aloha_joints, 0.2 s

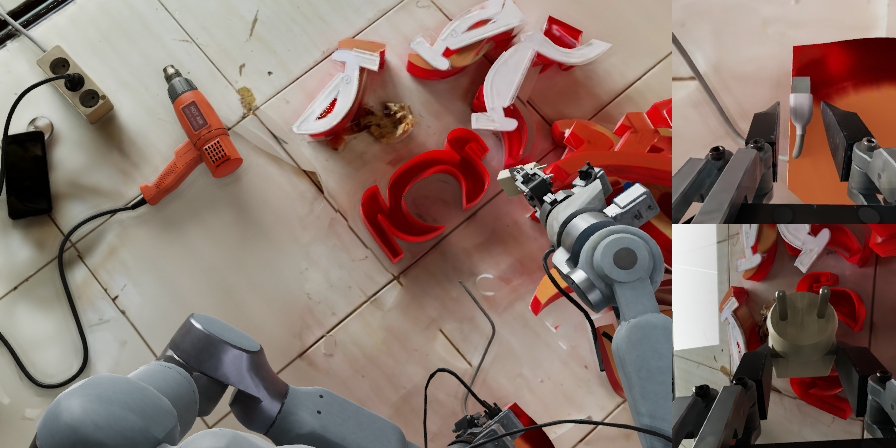R joints -22 59 -25 86 125 -21 45, 589 -14 279, 43 48 -77, -22 -77 -60, 39. L joints 42 -85 61 -80 -71 13 -63, 282 -170 63, 49 -20 -85, -38 -92 0, 27. Camera 111 34 1451, 24 13 -96, 49 -87 0
[0.739, -1.479, 1.071, -1.389, -1.247, 0.233, -1.095, 0.27, -0.375, 1.028, -0.444, 1.503, 2.180, -0.369, 0.791, 0.38]

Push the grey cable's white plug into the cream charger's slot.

[0.751, -1.481, 1.063, -1.376, -1.230, 0.236, -1.083, 0.26, -0.375, 1.028, -0.444, 1.503, 2.180, -0.369, 0.791, 0.00]
